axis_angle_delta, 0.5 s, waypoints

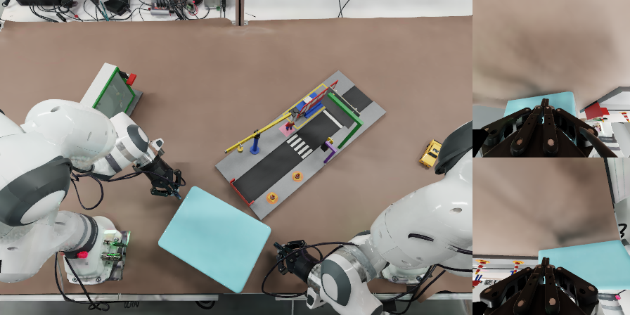R -41 -111 58, 48 52 -70, -74 67 -1, 0. L 136 240 44, -53 -45 -72, 64 -77 0, 0. Camera -80 21 1045, 34 1 -94, 0 -100 -1

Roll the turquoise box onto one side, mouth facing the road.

right position: 0.3 1.7 -1.6; rotation: -0.51 0.66 -0.55 2.1; gripper: 0.0
left position: -0.4 -1.6 -0.2; rotation: 0.47 -0.49 -0.74 0.5; gripper: 0.0
